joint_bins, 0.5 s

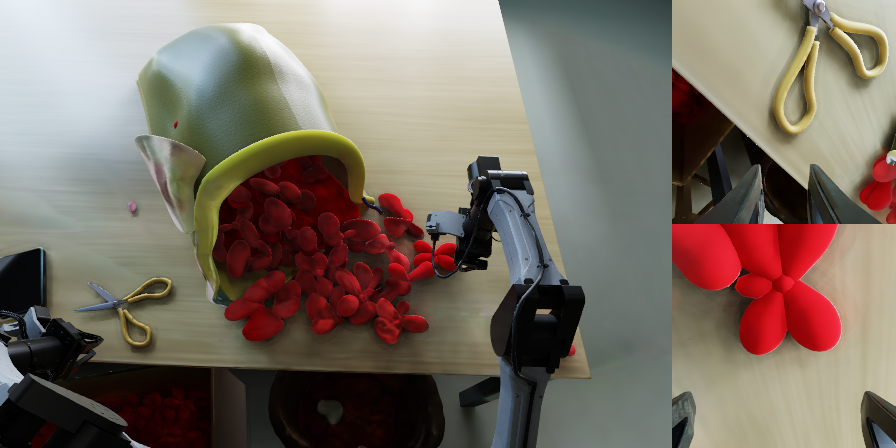R joints 0 141 130 -80 0 -79, 470 -227 68, -2 0 -100, 98 -19 -2, 90. L joints 63 114 89 -70 25 8, 228 515 100, 35 -26 -90, 75 -51 43, 27. Camera 61 53 916, 48 1 -88, 3 -100 1

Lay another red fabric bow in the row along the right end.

133 141 152 117 128 111 234 128 128 128 128 128 128 69
